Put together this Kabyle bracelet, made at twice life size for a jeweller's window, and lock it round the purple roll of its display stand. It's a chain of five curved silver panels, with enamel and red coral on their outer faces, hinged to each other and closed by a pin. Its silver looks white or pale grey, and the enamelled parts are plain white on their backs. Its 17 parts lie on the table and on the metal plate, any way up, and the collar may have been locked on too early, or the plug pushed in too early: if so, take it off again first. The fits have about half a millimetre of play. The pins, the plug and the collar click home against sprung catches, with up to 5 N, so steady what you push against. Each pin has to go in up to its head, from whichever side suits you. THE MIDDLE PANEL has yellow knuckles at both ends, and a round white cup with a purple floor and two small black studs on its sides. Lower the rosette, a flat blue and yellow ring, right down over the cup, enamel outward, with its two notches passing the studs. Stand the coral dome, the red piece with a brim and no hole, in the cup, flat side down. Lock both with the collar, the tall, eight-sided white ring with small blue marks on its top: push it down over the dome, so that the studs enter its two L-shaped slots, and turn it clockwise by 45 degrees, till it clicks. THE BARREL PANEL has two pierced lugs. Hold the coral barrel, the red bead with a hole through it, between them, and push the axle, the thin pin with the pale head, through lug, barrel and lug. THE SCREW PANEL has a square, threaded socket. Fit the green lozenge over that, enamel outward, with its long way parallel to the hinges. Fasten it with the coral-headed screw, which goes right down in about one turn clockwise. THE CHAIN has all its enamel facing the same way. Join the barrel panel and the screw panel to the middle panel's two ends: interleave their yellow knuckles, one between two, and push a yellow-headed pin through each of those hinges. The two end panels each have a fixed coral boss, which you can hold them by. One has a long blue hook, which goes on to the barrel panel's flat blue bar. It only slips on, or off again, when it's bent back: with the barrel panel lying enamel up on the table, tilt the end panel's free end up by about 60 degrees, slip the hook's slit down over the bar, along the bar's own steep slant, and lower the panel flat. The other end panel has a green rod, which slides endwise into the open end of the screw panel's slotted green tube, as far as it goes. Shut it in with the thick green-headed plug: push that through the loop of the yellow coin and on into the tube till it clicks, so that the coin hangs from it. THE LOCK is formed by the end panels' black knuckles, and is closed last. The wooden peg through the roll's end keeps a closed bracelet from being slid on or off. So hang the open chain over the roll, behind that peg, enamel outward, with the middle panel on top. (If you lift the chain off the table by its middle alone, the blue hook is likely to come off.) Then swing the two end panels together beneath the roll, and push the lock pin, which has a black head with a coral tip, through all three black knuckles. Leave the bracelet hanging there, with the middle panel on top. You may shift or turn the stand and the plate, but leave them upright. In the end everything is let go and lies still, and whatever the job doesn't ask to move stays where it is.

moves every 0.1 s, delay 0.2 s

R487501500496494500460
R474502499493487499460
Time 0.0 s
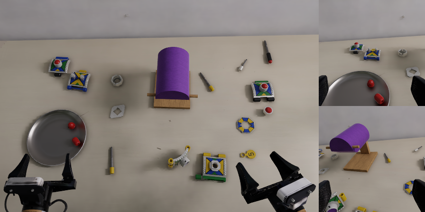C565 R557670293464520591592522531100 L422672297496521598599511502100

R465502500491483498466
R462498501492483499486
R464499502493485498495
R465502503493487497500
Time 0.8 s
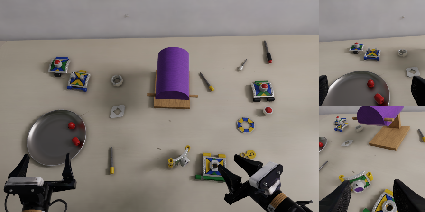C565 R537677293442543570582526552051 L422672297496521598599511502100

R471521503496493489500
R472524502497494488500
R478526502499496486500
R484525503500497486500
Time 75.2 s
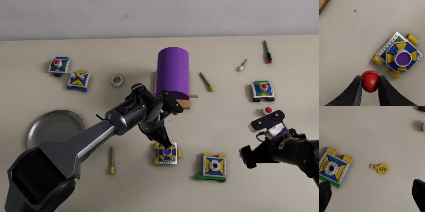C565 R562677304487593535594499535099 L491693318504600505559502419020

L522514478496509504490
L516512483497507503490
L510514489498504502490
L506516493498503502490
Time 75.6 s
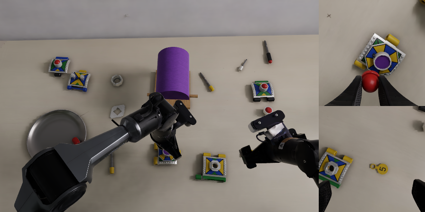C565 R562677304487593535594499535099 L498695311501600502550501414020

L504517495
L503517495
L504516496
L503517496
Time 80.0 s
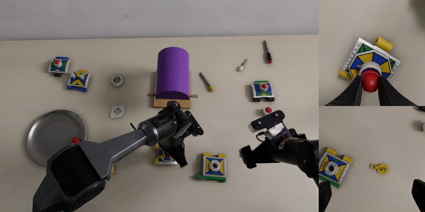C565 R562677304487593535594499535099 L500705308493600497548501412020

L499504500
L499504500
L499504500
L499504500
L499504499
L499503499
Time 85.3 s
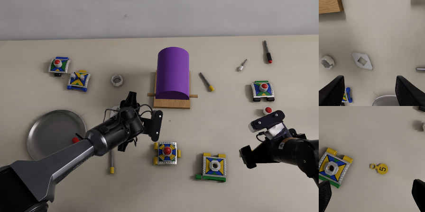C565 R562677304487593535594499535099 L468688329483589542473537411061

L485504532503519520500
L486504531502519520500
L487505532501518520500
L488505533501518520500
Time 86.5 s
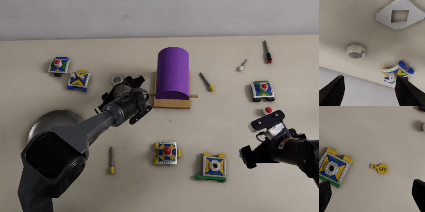C565 R562677304487593535594499535099 L458697360464574556420506441061

L503513523500505505500
L502513520500505505500
L502511517500504504500
L502509515501504503500
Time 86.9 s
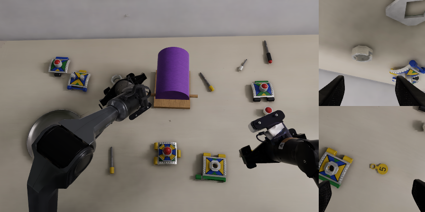C565 R562677304487593535594499535099 L458700366463573558418503443061

L502507514501503503500
L502507514501503503500
L502507513501503503500
L502507512500503503500
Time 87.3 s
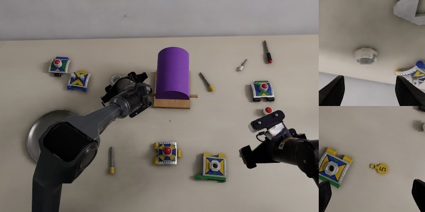C565 R562677304487593535594499535099 L458702369463572558416502445061

L501505510500503502500
L501504508501503502500
L501503506
L502503505
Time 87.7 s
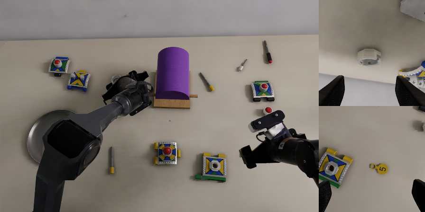C565 R562677304487593535594499535099 L458703371463572559416500446061

L502504504
L502504504
L502503503
L502500503
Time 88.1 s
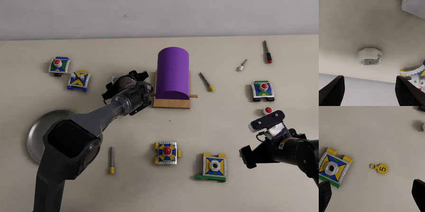C565 R562677304487593535594499535099 L458704371463571559415499448061

L501499502
hold
hold
hold
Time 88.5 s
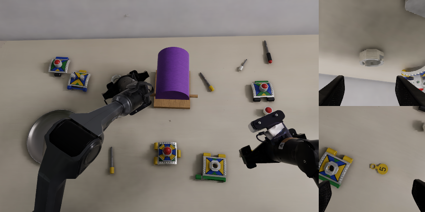C565 R562677304487593535594499535099 L459704372463571560414499448061

L494511508499499500500
L489522516499498499500
L485527521
L483527520499498500500
L488520516
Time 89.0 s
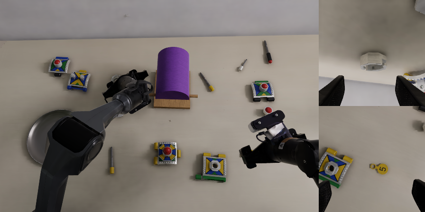C565 R562677304487593535594499535099 L456710376463572559415500447061

L492513512
L496506507
L498502503
hold
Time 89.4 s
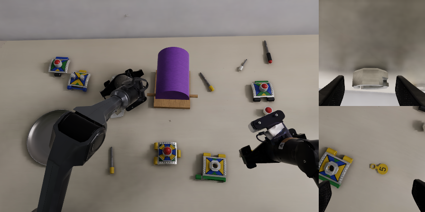C565 R562677304487593535594499535099 L453715380462572558416499446061

hold
L499500500500500500460
L499499500500500500460
L499499500500500500460
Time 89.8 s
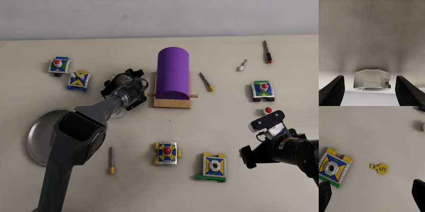C565 R562677304487593535594499535099 L453716380462572558416499446047

L499500500500500500460
L499500500500500500460
L500500499500500500460
L500489499
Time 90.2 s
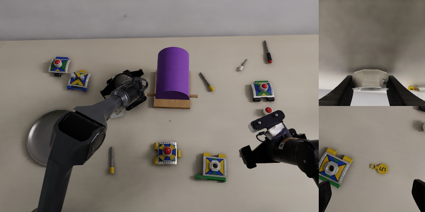C565 R562677304487593535594499535099 L453715381462572559416499446040

L500478499
L500468499
L499460499
L499469499
L498481499
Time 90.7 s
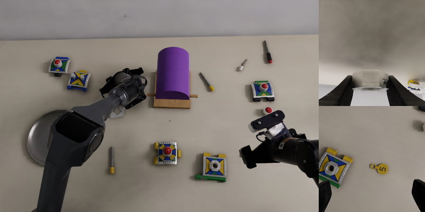C565 R562677304487593535594499535099 L453709381463572559415499447040

L498491498
L499494499
L499494499
L499494499
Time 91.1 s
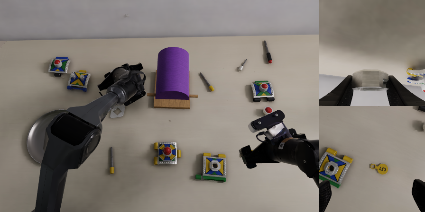C565 R562677304487593535594499535099 L453706381463572559415499447040

L499494499
L500495500
L500497500
hold
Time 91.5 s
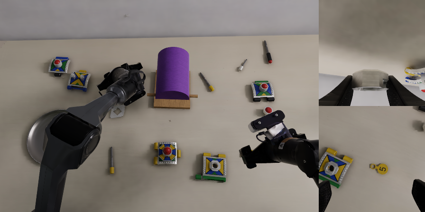C565 R562677304487593535594499535099 L453705380462572558416499446040

hold
hold
R501500505503502500479 L505486499501500497490
R502501511506504500479 L509471498502501494490
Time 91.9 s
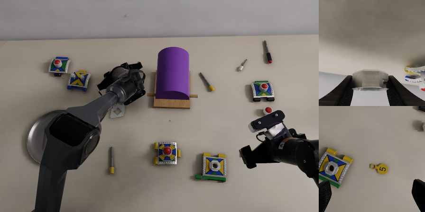C565 R562677304487593535594499535099 L453704381462572559416499446040

R503502516509505499489 L513460497503502492490
R502501513507504499500 L510470499503502494490
R502500514508503499500 L511471498504502493490
R500500515509503499500 L513470497505502491490
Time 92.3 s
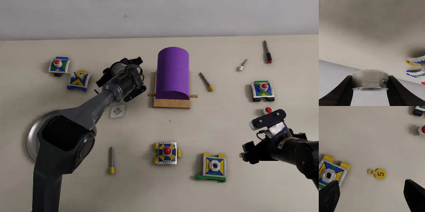C565 R563678308489590542595498530078 L455694380468572561416507447040

R500500518510504499500 L516465495506503489490
R498499521512504500500 L518463495509504486490
R496498524514504501500 L522464496511504484490
R496498518511503501500 L519478498508503488490
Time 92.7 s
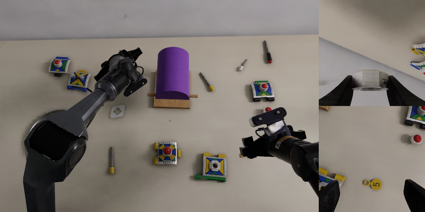C565 R563678312492586551597495525078 L458682379475571566417519448040

R492496517512502503500 L520481498510503486490
R489494518513501504500 L522481497511503485490
R483493518515499506500 L526477495513504481490
R480491518516498508500 L529473494513506480490
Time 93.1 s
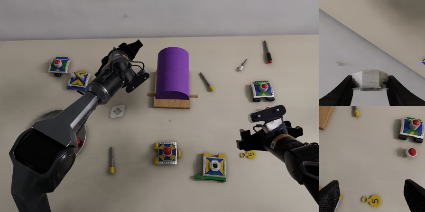C565 R562678318492578562598494520078 L462673379486566574420537452040

R476491515515496510500 L530474489512507478490
R473490513514495510500 L531476486510508478490
R471490509513493511500 L533478482508509477490
R469490506512493512500 L534479479506510477490
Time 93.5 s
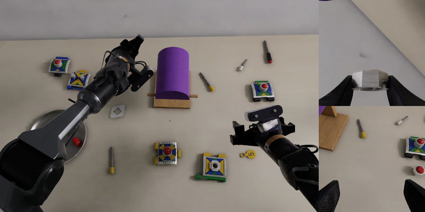C565 R556676323484567573598500522078 L470664376503556583430560462040

R467490501510492513500 L534481474504511477490
R466490498508491513500 L535483470502512477490
R466491494507490514500 L534486466500513477490
R466491492506489514500 L534488463498514477490
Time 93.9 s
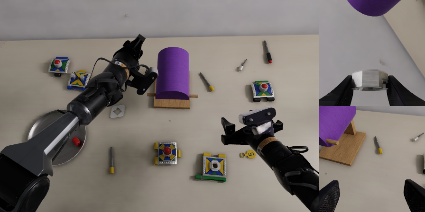C565 R547673324471555578595510528078 L478656369523548585445578472040

R465492489504488514500 L533491460496514478490
R465492486503487513500 L531492458494514479490
R474494489502490509500 L524496468494510484490
R476495487501490509500 L522498467492511485490
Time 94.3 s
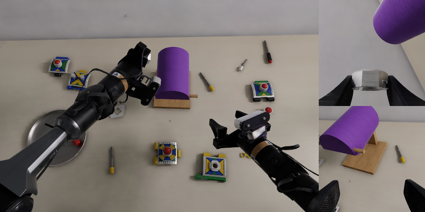C565 R537671322456545577590522539078 L486652358544541580460589476040

R476496485501490509500 L522500462491512486490
R479497486500491508500 L519502466491511488490
R478496484500491508500 L518503463489511489490
R477496482499490509500 L518505458488512488490
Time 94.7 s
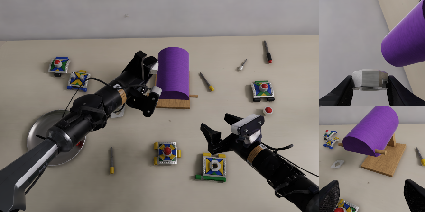C565 R531670319445540573583530546078 L492650348557538573472592474040

R479497483499491508500 L516506462489511490490
R479497482499490508500 L516508459488512490490
R479496480499489509500 L515508456486512490490
R481497481499490508500 L513508459486510491490
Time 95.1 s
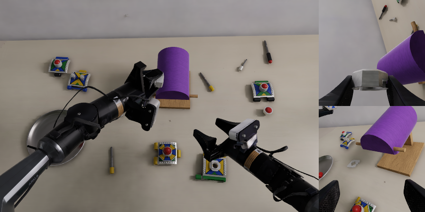C565 R525669315436536568577538552078 L495649338568537563479592467040

R481497479498490508500 L512510457485511492490
R481497477497489508500 L510513454484511493490
R483497479497490507500 L508514457485510494490
R483497478496489507500 L508517456484511494490
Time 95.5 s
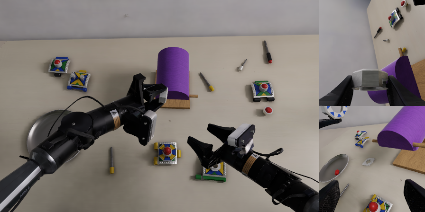C565 R520668309428531562568546557078 L498650326577538551484589457040

R483497477496489507500 L508520454484511494490
R484498477496490507500 L507520456484511495490
R485498476496490506500 L507524458485510494490
R487498477496490506500 L507526461485510493490
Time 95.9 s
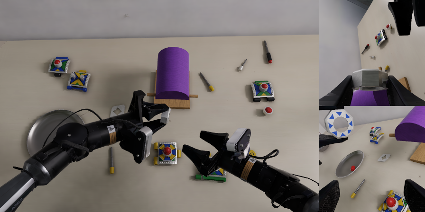C565 R516667304420527553558553561078 L499655313583540538484583447040

R488497479496491506500 L507526464487509493490
R490498481497492505500 L507521469489508494490
R491498483497493504500 L505520475491505494490
R492499484497493503500 L503519480492503494490
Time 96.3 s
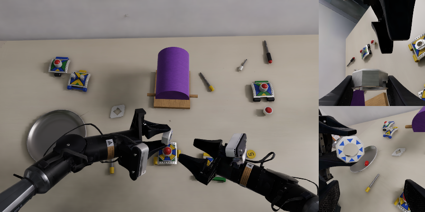C565 R513667298414524546550559563078 L500661303588539527484578439040

R493499485498493503500 L502518484493502494490
R494499486498494503500 L502516487494502495490
R494499488498495502500 L502515488494502496490
R495499489498496502500 L502514488495502496490
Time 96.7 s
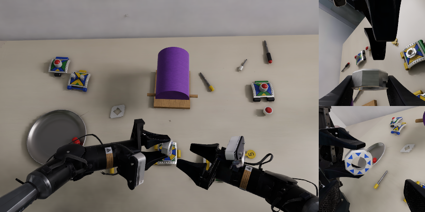C565 R511666295412522541545562564078 L500665299590535524487576437040

R495499489499496502500 L502513488495502496490
R495499489499495502500 L502513488495502496490
R496499490499496502500 L502511489494502497490
R497499492499496501500 L502509491495502497490
